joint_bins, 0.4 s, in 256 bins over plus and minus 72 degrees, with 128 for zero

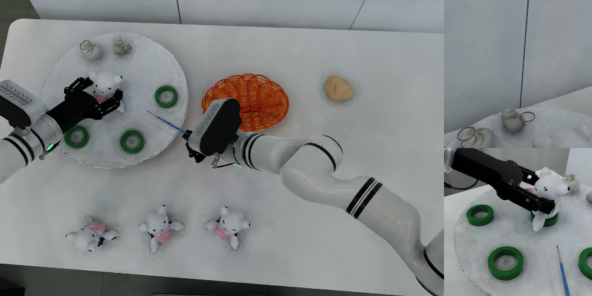R joints 45 110 -127 -67 -121 -35 161, 418 62 101, 36 61 -70, 87 -50 0, 3. L joints -20 -108 73 47 86 50 -94, 509 235 124, 74 -51 -45, -54 -84 6, 62. Camera 148 -3 925, 29 0 -96, 1 -100 0

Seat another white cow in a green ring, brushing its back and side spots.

131 130 129 132 129 128 128 0 133 129 129 136 129 130 123 255
